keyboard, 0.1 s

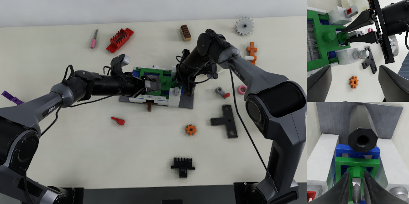R 70 738 398, -34 94 -1, -2 -1 -100, 17. L -24 667 341, 79 56 24, 61 -74 -29, 60. Camera 830, -2 92 40, 100 2 0

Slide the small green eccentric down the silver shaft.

R> r2 w1 x17 L> x1
